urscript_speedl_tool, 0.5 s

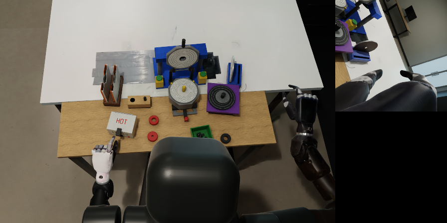R 448 923 486, -41 26 87, 33 -85 41, 28, tips -19 83 182, -20 130 191, -27 87 128, -44 92 126, -64 97 121. L -201 1105 349, 32 15 94, -6 -98 18, 29, tips -2 102 164, -4 155 169, 13 111 115, 30 104 112, 46 110 111. Camera 1180, 1 92 40, 100 -1 0

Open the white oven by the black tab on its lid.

speedl(in_tool([0.000, 0.000, 0.000, 0.00, 0.00, 0.00]), a=5) # right
rq_move(170) # right
set_thumb([0.000, 0.000, 0.000]) # right
set_index([0.000, 0.000, 0.000]) # right
set_middle([0.000, 0.000, 0.000]) # right
set_ring([0.000, 0.000, 0.000]) # right
set_little([0.000, 0.000, 0.000]) # right
speedl(in_tool([0.000, 0.025, 0.048, 0.04, 0.00, 0.01]), a=5) # left
rq_move(159) # left
set_thumb([0.000, 0.000, 0.000]) # left
set_index([0.000, 0.000, 0.000]) # left
set_middle([0.000, 0.000, 0.000]) # left
set_ring([0.000, 0.000, 0.000]) # left
set_little([0.000, 0.000, 0.000]) # left
